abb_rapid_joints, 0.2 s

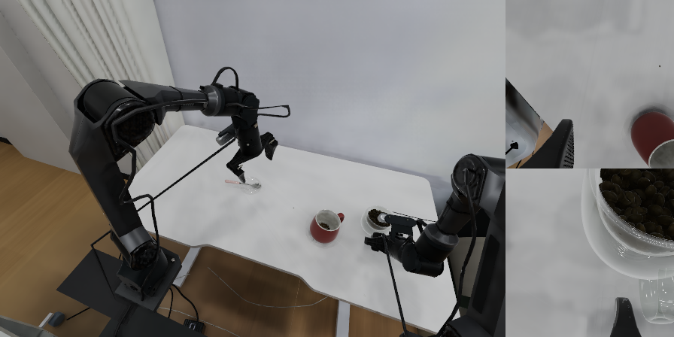R joints 5 132 -26 0 -52 0, 328 -272 61, 63 7 -77, 11 -99 0, 44. L joints -23 97 -68 -3 55 -84, 319 150 267, 13 -13 -98, 86 -48 18, 100. Camera -136 10 756, 66 22 -72, 31 -95 0
T_ROB_R: MoveAbsJ [5.1,132.5,-25.7,0.2,-52.3,0.5], vmax, fine, tool0;
T_ROB_R: g_MoveTo 44.2;
T_ROB_L: MoveAbsJ [-22.6,97.3,-68.5,-3.3,54.8,-83.5], vmax, fine, tool0;
T_ROB_L: g_MoveTo 99.8;

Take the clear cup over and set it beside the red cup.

T_ROB_R: MoveAbsJ [5.0,117.1,-19.3,0.0,-42.8,0.5], vmax, fine, tool0;
T_ROB_R: g_MoveTo 45.1;
